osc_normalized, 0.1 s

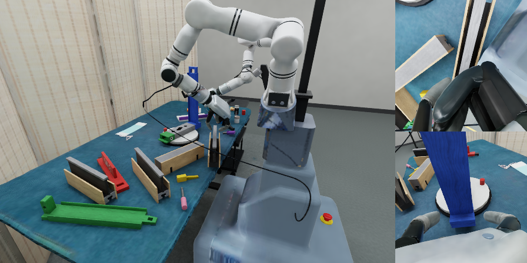R 425 -202 138, 23 87 -44, 94 -32 -14, 66, tips -4 83 135, -13 139 153, -15 87 76, -34 79 72, -51 80 66. L 230 134 146, 15 7 -99, -87 -46 -16, 30, tips 2 91 124, 21 120 149, 21 87 84, 37 78 73, 54 80 67. Camera 1 906 486, 34 -85 -40, -93 -37 -1

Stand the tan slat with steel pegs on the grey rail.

[0.002, -0.001, 0.001, 0.000, 0.000, 0.000, -0.34, 0.000, 0.000, 0.000, 0.000, 0.000, 0.000, 0.000, 0.000, 0.000, 0.000, 0.000, 0.000, 0.000, 0.000, 0.000, -0.011, 0.006, -0.016, 0.012, -0.015, -0.086, 0.49, 0.000, 0.000, 0.000, 0.000, 0.000, 0.000, 0.000, 0.000, 0.000, 0.000, 0.000, 0.000, 0.000, 0.000, 0.000]
